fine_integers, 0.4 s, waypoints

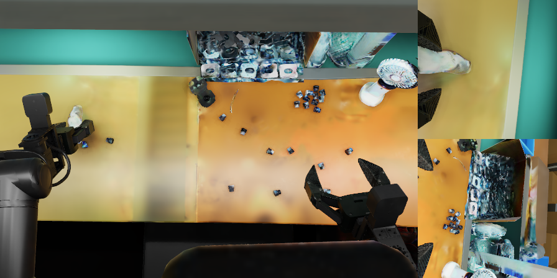R 271 -221 232, 81 13 -58, 15 -99 0, 95. L 380 407 41, 51 5 -86, 12 -99 1, 54. Camera 165 42 988, 19 0 -98, 1 -100 0
27088,-22103,23216,-27191,-2098,-14118,9460,38035,40712,4067,-30009,-1874,-8263,5420

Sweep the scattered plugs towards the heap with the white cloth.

27088,-22103,23216,-27191,-2098,-14118,9460,38377,41122,3932,-29949,-1854,-8309,5480
